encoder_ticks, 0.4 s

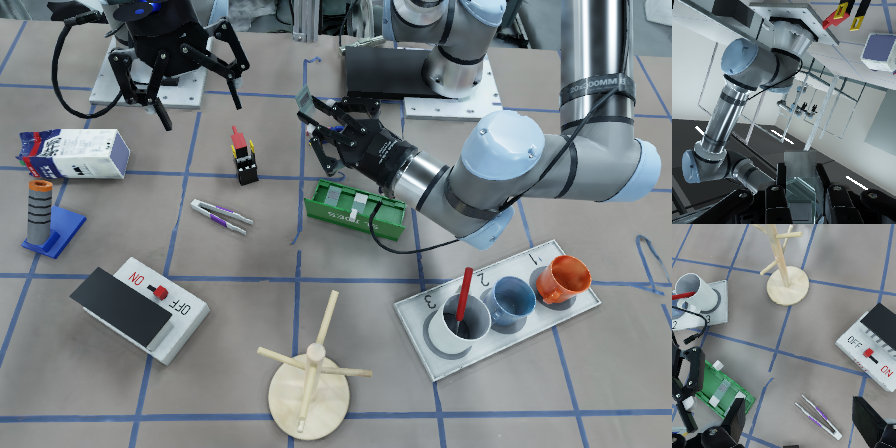R joints 96 -101 108 -119 -77 -6, 477 -127 346, 32 26 -91, 29 -94 -17, 88. L joints -92 -120 -85 -154 37 -21, 398 10 288, -62 -78 1, 73 -58 -36, 25. Camera 881 -1 772, -51 8 -86, 2 100 8
3143,900,3278,691,1175,1975,88,1003,680,1079,291,2466,1813,25

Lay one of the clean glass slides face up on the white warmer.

3143,900,3278,691,1175,1975,88,1003,677,1085,284,2467,1814,0
